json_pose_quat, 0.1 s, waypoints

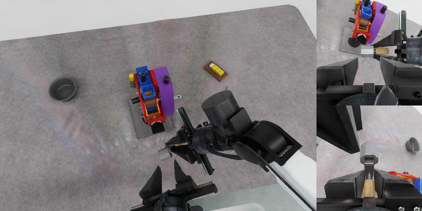R 263 -48 231, 14 67 -73, 84 31 45, 15. L 206 -28 284, 81 -12 -57, 13 -92 37, 38. Camera 162 1 748, 38 -6 -92, -16 -99 0
{"right": {"position": [0.263, -0.048, 0.231], "rotation": [0.118, -0.473, -0.799, -0.351], "gripper": 0.015}, "left": {"position": [0.206, -0.028, 0.284], "rotation": [0.139, 0.876, 0.142, 0.440], "gripper": 0.038}}

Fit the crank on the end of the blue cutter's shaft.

{"right": {"rotation": [0.121, -0.473, -0.799, -0.352], "gripper": 0.000}, "left": {"position": [0.201, -0.024, 0.287], "rotation": [0.135, 0.874, 0.146, 0.443], "gripper": 0.039}}
